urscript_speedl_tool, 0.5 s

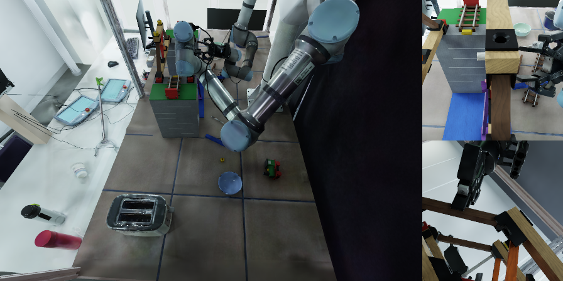R -69 587 1105, -85 -39 -37, 11 -81 58, 48. L -114 570 969, -2 74 68, 100 1 2, 20. Camera 1019, 1 82 57, 100 -1 0

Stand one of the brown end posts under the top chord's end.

speedl(in_tool([0.000, 0.000, 0.000, 0.00, 0.00, 0.00]), a=5) # right
rq_move(116) # right
speedl(in_tool([0.000, 0.000, 0.005, 0.00, 0.04, 0.00]), a=5) # left
rq_move(255) # left
